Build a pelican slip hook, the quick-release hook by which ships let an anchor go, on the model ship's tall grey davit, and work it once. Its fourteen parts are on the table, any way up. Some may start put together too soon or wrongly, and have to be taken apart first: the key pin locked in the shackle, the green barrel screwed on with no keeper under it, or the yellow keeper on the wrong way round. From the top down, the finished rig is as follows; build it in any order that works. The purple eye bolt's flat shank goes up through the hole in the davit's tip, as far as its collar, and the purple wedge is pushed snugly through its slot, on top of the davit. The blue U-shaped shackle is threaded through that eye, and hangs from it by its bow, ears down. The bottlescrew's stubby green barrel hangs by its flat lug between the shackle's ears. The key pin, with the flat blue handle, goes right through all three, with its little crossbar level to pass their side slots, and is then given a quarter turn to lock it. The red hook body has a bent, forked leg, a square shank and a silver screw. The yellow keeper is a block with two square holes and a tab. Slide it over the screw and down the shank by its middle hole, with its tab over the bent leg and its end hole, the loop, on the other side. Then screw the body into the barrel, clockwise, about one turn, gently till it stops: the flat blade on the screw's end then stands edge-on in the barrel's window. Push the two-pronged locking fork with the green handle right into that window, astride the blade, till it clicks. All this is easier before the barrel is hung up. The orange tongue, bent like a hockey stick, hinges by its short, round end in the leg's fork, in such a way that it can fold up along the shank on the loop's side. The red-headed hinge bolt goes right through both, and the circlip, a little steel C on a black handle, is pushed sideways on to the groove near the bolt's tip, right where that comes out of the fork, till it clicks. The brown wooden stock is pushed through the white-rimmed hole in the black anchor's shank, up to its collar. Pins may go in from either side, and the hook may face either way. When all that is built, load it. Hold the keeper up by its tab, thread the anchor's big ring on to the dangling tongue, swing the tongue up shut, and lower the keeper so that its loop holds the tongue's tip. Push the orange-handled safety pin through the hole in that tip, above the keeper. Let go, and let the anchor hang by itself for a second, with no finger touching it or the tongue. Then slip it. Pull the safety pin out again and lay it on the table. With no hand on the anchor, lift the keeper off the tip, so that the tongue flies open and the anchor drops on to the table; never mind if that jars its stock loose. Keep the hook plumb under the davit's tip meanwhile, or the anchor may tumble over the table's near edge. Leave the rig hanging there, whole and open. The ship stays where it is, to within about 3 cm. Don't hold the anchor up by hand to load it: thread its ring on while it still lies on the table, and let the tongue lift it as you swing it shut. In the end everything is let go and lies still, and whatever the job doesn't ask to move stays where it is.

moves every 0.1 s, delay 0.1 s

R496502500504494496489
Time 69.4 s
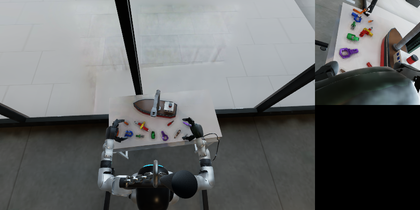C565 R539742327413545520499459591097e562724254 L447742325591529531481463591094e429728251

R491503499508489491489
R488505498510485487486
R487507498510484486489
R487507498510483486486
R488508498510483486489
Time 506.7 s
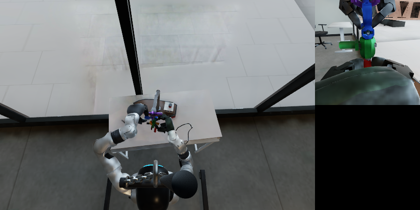C565 R493718328402507520520499598012e539731275 L482702329552585488521501598015e436678288

L504499498506501499490
L505499498500501499490
L505499498493501500490
L505499498488501501490
L505500498489502501490
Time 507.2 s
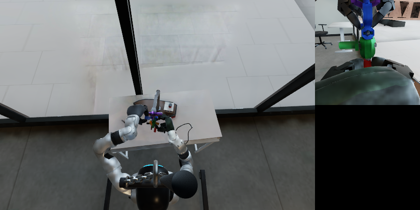C565 R493718328402506519519499598012e539731275 L483702329552585489521500598015e436679288

R502499501 L500501501492499501490
L501501500500500500490
L501501500507500500490
L503500499507500500490
L503500499503500500490
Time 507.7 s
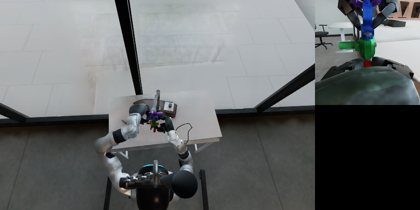C565 R493718328402507519519499598012e539731275 L484702329552585486521503598015e438677289

Re505498501
Re505498501
hold
hold
hold
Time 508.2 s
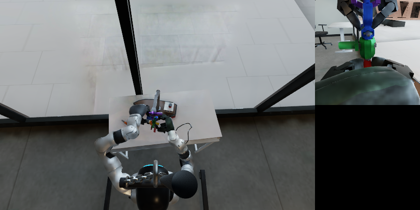C565 R493717328402507520520499598012e540730275 L484702329552585487521502598015e438678289

hold
hold
hold
hold
L500501500508500498490
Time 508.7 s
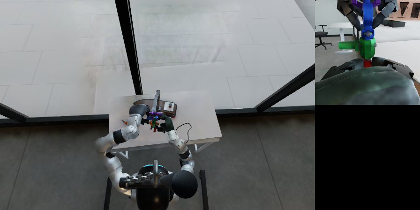C565 R493717328402506520520499598012e540730275 L484702328552585487521502598015e437679289

L500501500517500497490
L501500499523501497490
L500500499524500498490
L501500498524501498490
L501499499524501498490
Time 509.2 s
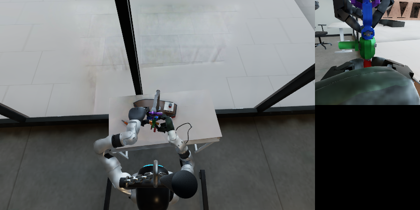C565 R493717328402507520520499598012e540730275 L485703329556583509520476595015e434685288

L500500499524500498490
L501500499524500498490
L500500499524500498490
L500500500524500498490
L501500500524501498490
